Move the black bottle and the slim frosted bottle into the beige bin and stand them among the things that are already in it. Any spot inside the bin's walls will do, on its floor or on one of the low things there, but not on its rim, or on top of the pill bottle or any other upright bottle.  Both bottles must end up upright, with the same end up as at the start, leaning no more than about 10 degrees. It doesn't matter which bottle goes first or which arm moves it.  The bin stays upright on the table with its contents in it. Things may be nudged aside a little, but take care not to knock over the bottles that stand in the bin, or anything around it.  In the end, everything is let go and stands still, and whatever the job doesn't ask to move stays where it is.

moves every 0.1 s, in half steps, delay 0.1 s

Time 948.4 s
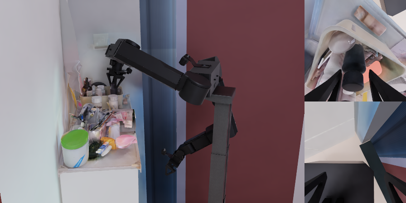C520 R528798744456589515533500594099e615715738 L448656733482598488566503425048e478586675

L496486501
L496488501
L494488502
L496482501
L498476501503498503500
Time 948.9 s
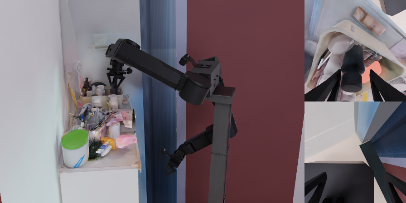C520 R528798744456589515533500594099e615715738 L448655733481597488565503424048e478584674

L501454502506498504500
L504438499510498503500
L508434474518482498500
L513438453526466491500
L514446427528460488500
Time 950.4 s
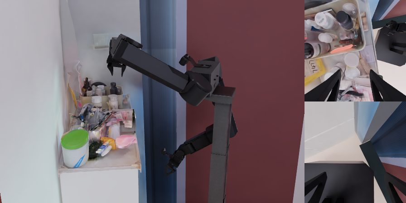C520 R528798744456589515533500594099e615715738 L457630704493595529599509494048e483573617

L508504497
L503502497
L501500497
L501500496
hold
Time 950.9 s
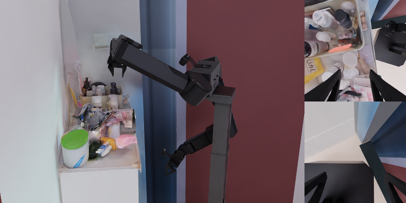C520 R528798744456589515533500594099e615715738 L457631704494595529600508494048e483573616

hold
hold
hold
hold
hold
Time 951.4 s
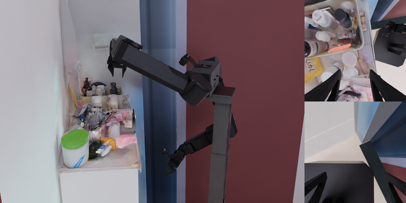C520 R528798744456589515533500594099e615715738 L457631704495595530600507495048e483573616

hold
hold
hold
hold
hold
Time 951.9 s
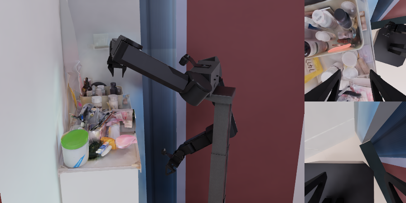C520 R528798744456589515533500594099e615715738 L457631704495595530600507495048e483573616

hold
hold
hold
hold
hold
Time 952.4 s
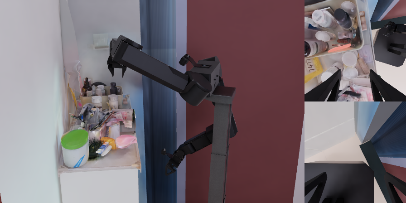C520 R528798744456589515533500594099e615715738 L457631704495595530600507495048e483573616

done
